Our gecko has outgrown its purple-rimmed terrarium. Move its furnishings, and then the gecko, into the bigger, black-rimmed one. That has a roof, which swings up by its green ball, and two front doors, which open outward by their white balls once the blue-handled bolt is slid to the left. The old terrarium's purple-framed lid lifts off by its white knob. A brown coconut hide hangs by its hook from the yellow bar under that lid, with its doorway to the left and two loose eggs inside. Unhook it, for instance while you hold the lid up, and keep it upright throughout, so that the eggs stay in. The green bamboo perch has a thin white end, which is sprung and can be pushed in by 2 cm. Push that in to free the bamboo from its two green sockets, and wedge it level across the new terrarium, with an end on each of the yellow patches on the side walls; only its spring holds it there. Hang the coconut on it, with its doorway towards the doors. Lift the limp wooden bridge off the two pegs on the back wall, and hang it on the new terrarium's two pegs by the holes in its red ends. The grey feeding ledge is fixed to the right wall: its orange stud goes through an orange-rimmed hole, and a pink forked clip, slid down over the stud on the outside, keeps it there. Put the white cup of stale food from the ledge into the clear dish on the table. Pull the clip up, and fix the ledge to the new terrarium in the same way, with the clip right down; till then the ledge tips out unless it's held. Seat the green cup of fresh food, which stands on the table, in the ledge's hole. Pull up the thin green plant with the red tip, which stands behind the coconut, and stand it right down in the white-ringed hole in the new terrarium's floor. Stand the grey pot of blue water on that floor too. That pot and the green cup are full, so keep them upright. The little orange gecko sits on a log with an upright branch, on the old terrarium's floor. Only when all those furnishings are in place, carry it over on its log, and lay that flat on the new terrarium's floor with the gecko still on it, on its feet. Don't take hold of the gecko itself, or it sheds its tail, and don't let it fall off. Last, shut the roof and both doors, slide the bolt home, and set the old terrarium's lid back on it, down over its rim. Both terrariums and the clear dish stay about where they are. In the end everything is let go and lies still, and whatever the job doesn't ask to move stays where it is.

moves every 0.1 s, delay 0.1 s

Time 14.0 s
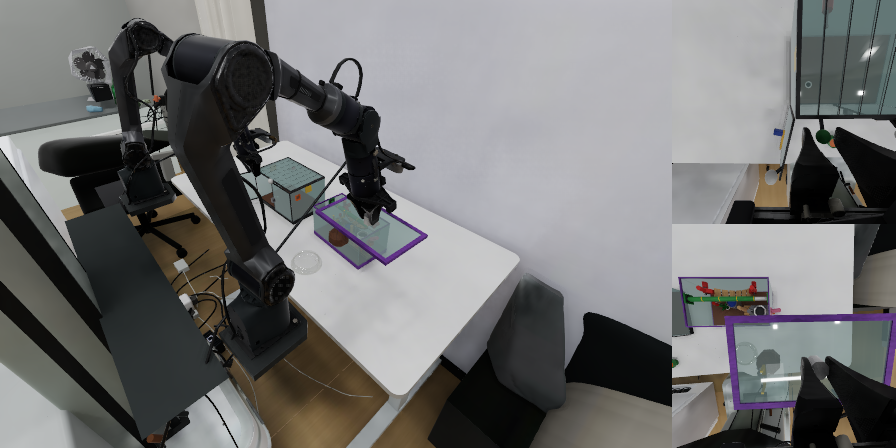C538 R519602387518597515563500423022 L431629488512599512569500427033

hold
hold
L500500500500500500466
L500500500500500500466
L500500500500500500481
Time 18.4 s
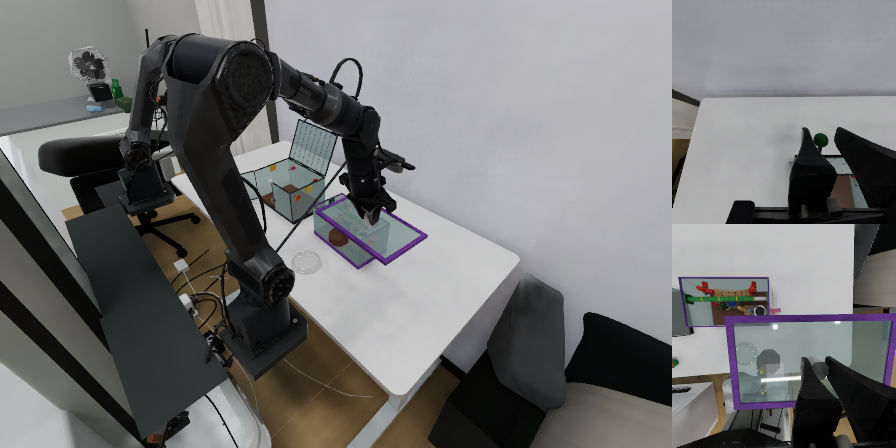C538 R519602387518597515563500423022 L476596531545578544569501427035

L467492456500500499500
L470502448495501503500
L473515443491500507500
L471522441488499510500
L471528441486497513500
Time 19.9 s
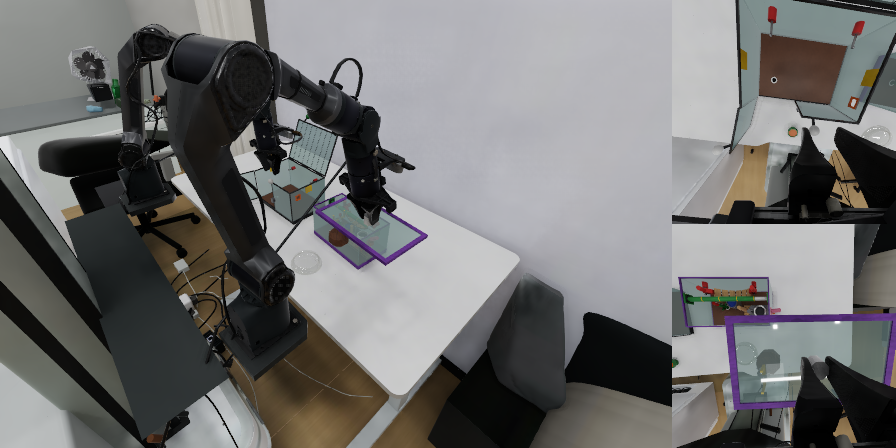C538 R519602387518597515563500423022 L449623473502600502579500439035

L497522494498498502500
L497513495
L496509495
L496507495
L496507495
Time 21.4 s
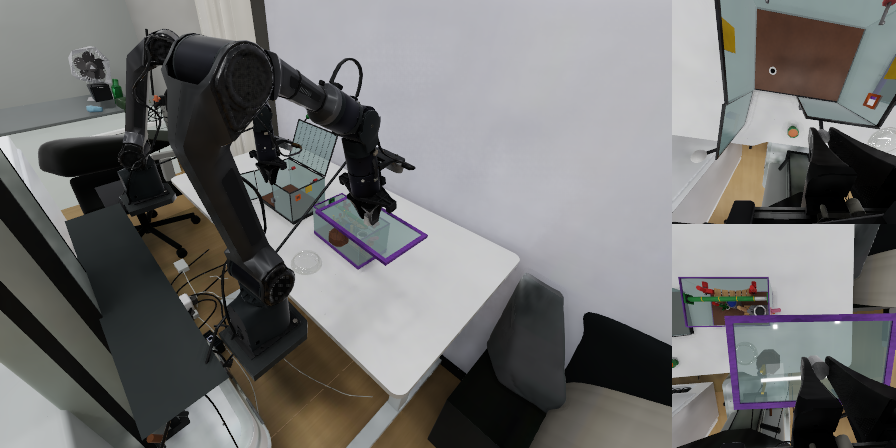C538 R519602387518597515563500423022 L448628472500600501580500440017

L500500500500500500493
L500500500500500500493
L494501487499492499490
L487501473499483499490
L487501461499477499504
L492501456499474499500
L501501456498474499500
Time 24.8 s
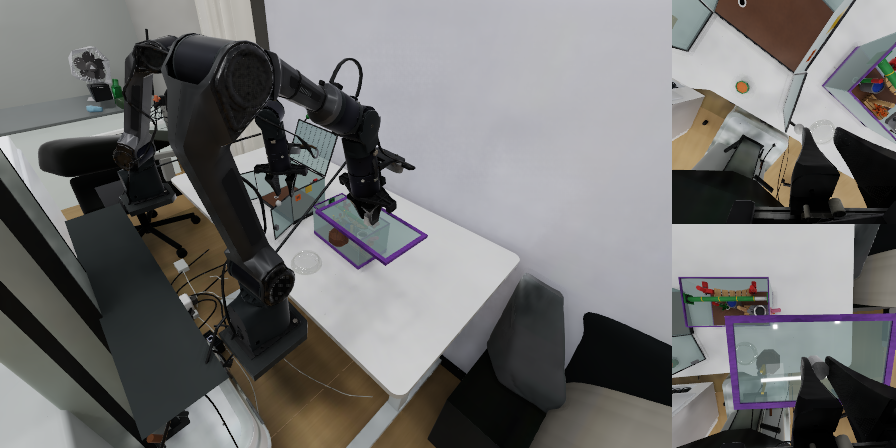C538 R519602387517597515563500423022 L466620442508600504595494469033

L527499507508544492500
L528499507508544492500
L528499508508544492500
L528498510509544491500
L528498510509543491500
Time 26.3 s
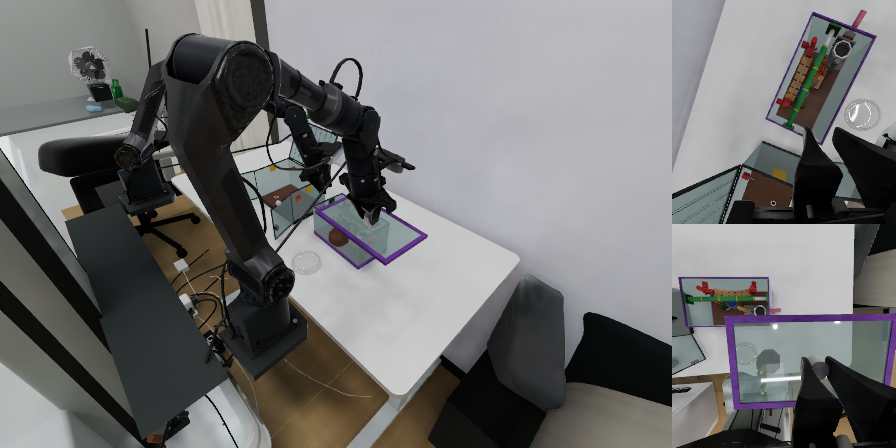C538 R519602387517597515563500423022 L495621449535593488447509416030

L527515499505532495500
L528525493503521496500
L522524491501510498500
L515517492501506498500
L508506494500503498500
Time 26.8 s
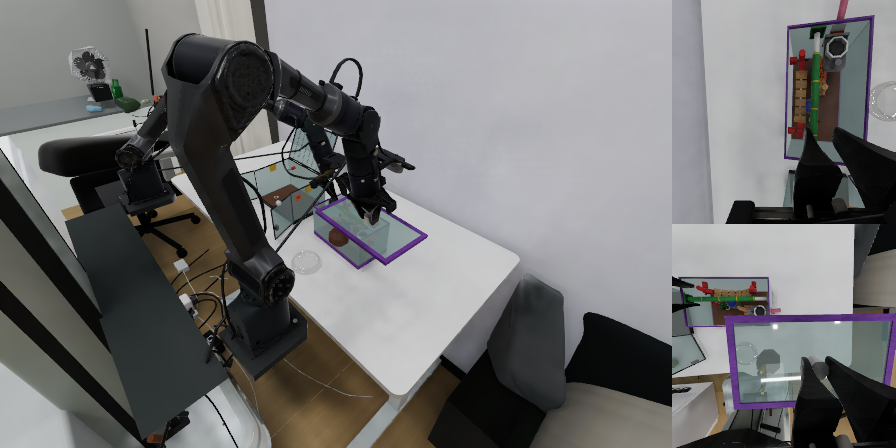C538 R519602387517597515563500423022 L505631449534592482426515435030

L505499497
L504496498
L504495499
L504496499
L504496499
L503497499
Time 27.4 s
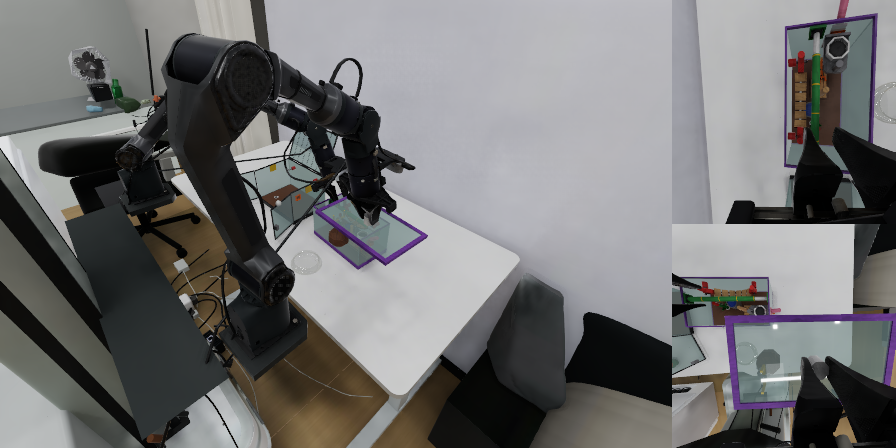C538 R519602387517597515563500423022 L505631448535592481425515436030

L502498499
L502498500
L501498500
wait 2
L501509499500501501500
L503518498
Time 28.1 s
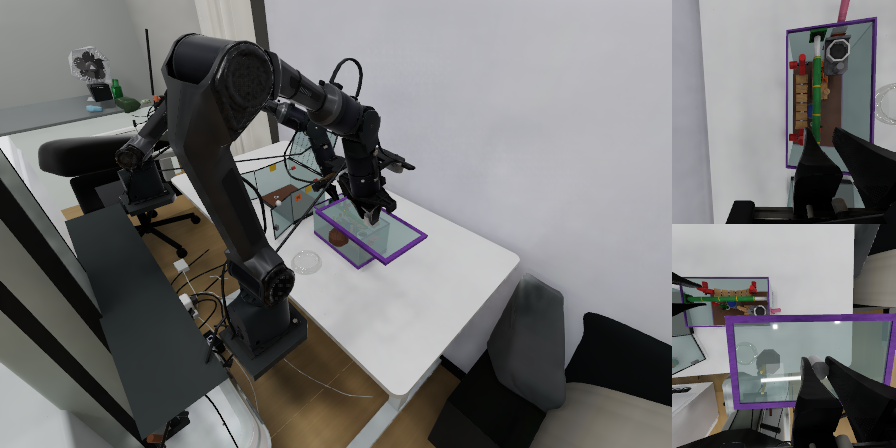C538 R519602387517597515563500423022 L506631448536591481425516436030

L503524498
L502528497
L501521498
L501514499500501501500
L501507499
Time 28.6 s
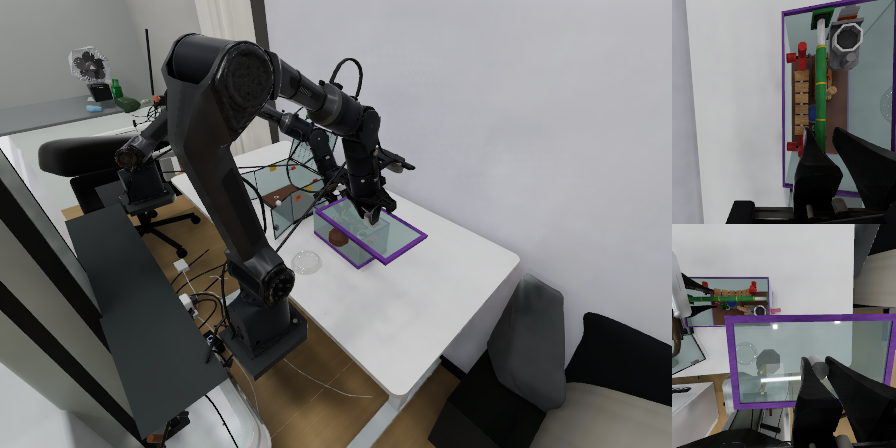C538 R519602387517597515563500423022 L507639447534592480424515437030

L501503500
L499503500
L498503500
L498504499
L497504499
L498503499
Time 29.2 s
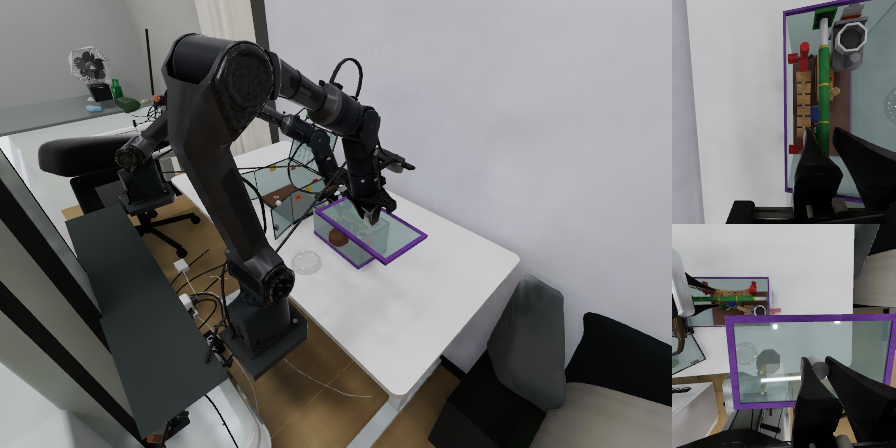C538 R519602387517597515563500423022 L507639447535592480424516437030

L498502500
L498501500
hold
hold
hold
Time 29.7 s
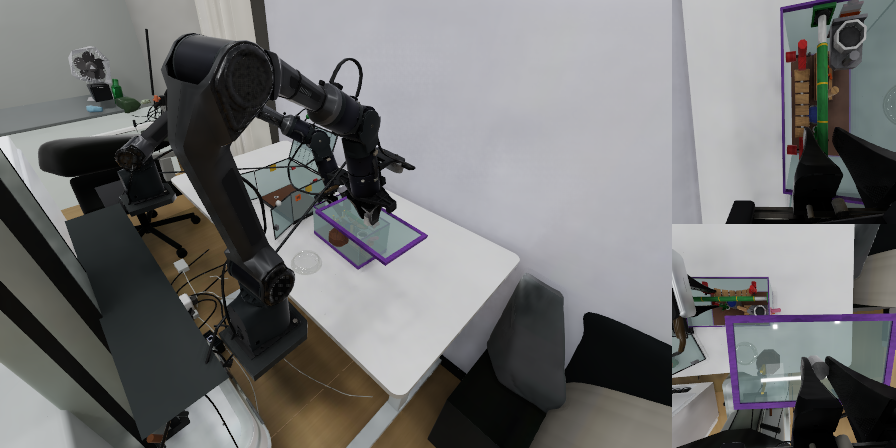C538 R519602387517597515563500423022 L507640447534592480424515437030

L500500500500500500470
L500500500500500500470
L500500500500500500485
L500500500500500500489
L500500500500500500489
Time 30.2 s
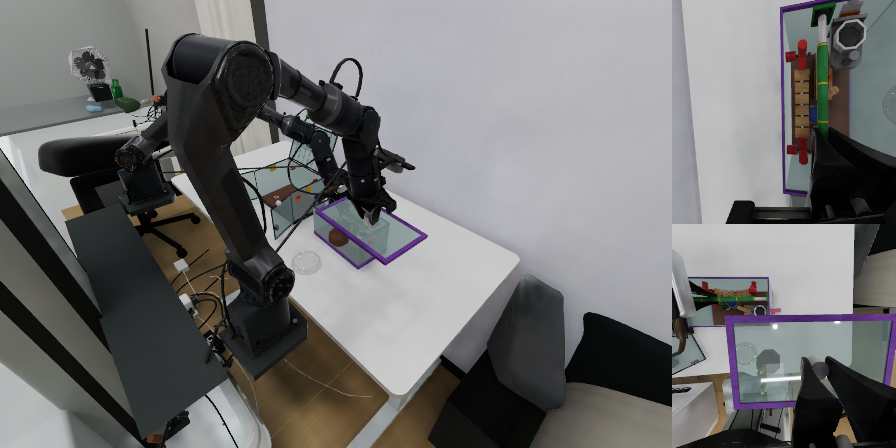C538 R519602387517597515563500423022 L507640447534592480424515437011

L500500500500500500489
L502500497
L504500493
L506499491
L507499488
L507499487
L507500487
L506500488
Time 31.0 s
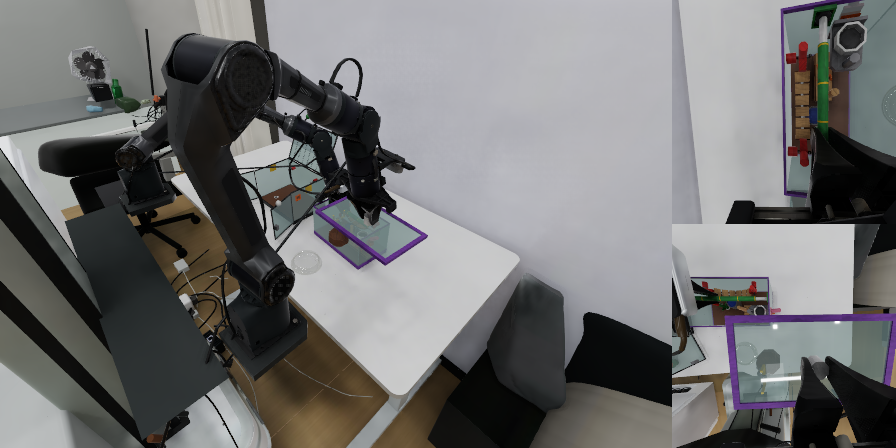C538 R519602387517597515563500423022 L508639446533592480423514438011

L505500489
L504500489
L504500490
L504500491
L503500493
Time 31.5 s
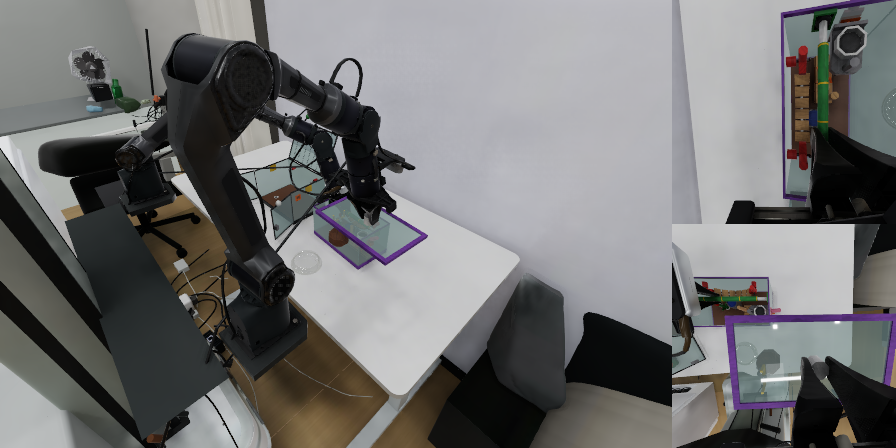C538 R519602387517597515563500423022 L508640445533592480424514437011

L502499495
L501499496
L501499497
L500499497
L500499497
L500499498
L500499498
L500495498503501502490
L499491497505501504490
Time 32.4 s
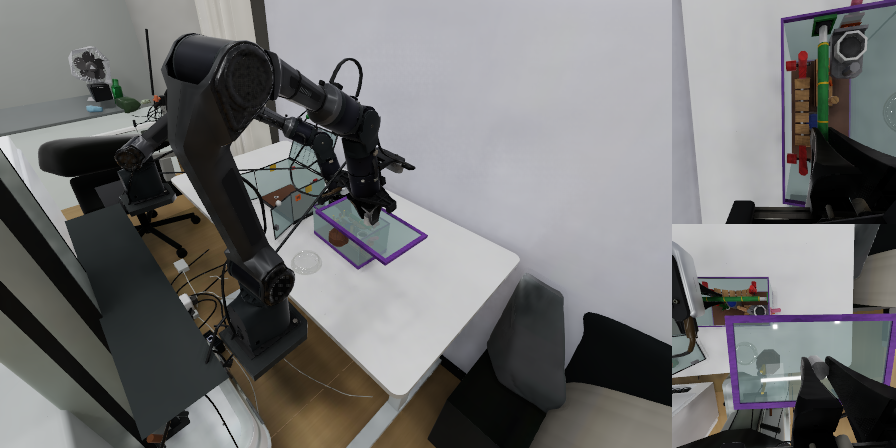C538 R519602387517597515563500423022 L509640444534592481424515437011

L498488498507500507490
L497487499508500508490
L497488499508500508490
L497489499507500507490
L497492498505500505490
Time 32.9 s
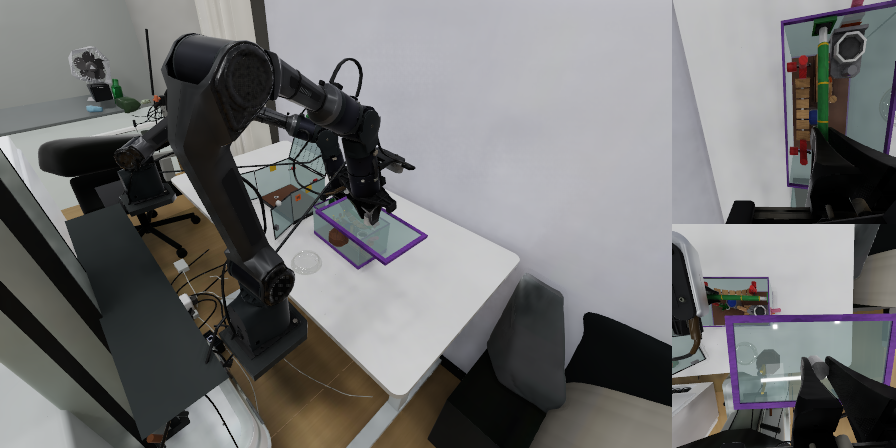C538 R519602387517597515563500423022 L509635444525596492422515439011

L497495499503500504490
L498497498
L499499498
L495499504
L491498509
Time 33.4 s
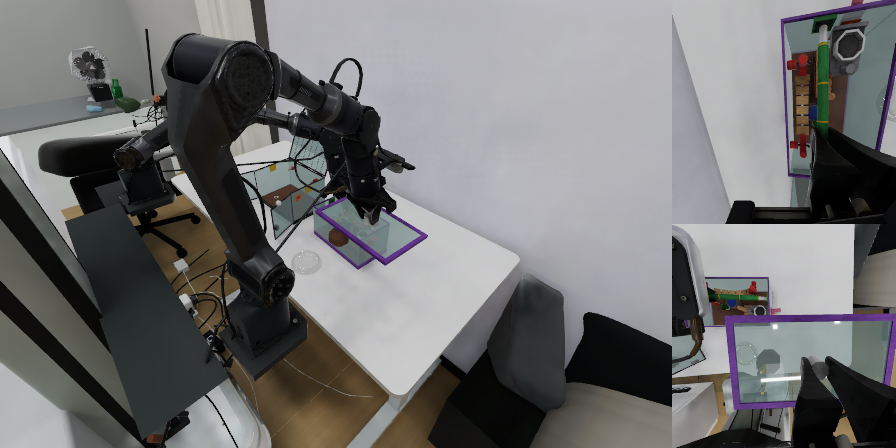C538 R519602387517597515563500423022 L509634445522597495422515440011

L488498513
L488497516
L491498513
L492498511
L492497512
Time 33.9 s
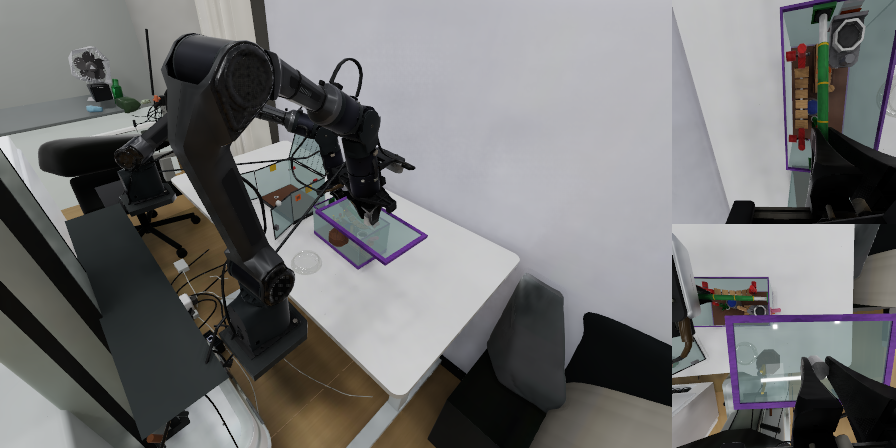C538 R519602387517597515563500423022 L507633447524597495422516439011

L493497512
L493497512
L493496511
L493496512
L493497512
L493497511
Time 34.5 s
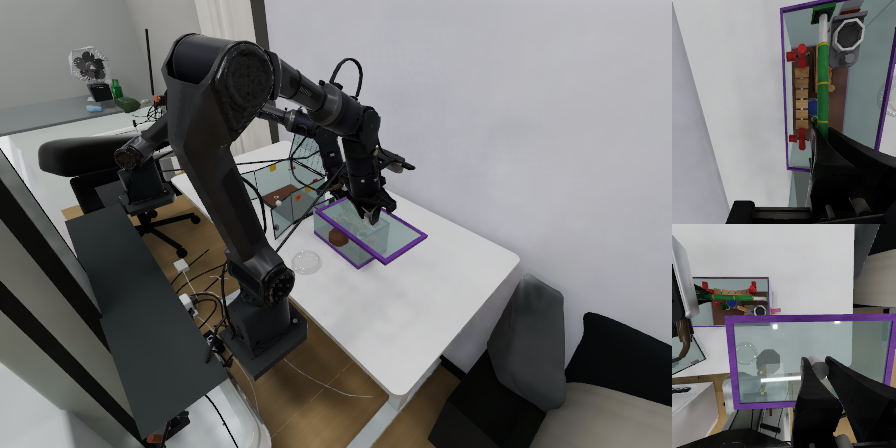C538 R519602387517597515563500423022 L507633447524597494422516440011

L494498508
L498499507
L500500506
L501500504
L501500502
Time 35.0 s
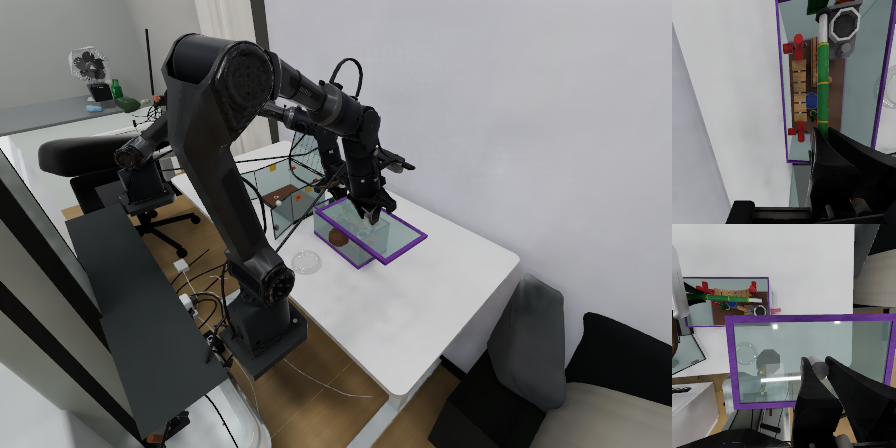C538 R519602387517597515563500423022 L505633449522597494421514441011

hold
hold
hold
hold
hold
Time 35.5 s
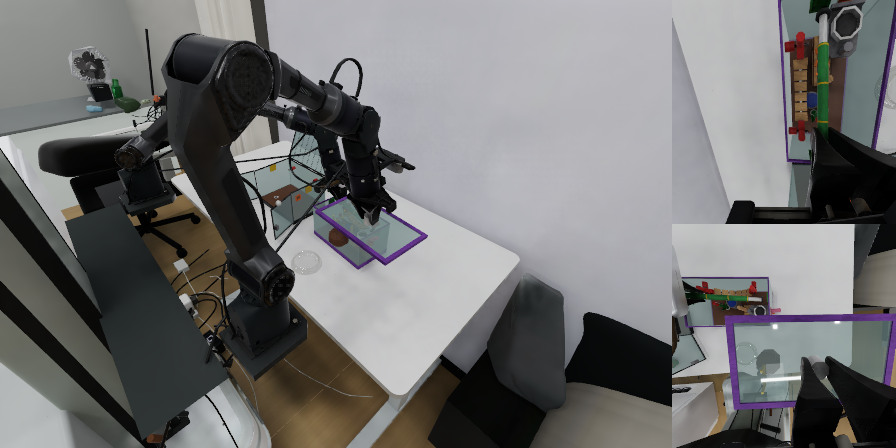C538 R519602387517597515563500423022 L505633449522597494421514440011

L497479504498500498490
L493457509496499496490
L479454521496499497490
L468462532496499499490
L457482540496498502490
